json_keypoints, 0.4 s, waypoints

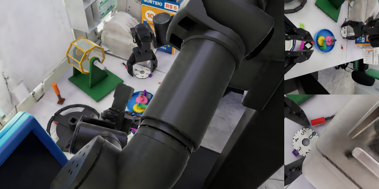R 341 -168 -9, 1 0 -100, -74 -68 -1, 97. L 221 152 111, 1 -71 -71, -100 -1 0, 26. Camera -21 596 847, 27 -58 -77, -90 -43 0
{"right": {"points": [340.4, -168.3, 110.7, 384.1, -128.2, -8.9, 298.0, -207.6, -9.6]}, "left": {"points": [219.4, 236.9, 195.5, 197.4, 151.7, 110.6, 243.8, 152.1, 110.8]}}

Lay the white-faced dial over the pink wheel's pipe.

{"right": {"points": [339.5, -171.0, 116.7, 378.4, -135.5, -2.9, 301.8, -205.7, -3.6]}, "left": {"points": [219.8, 236.0, 194.4, 203.1, 150.9, 109.6, 238.9, 151.2, 109.8]}}
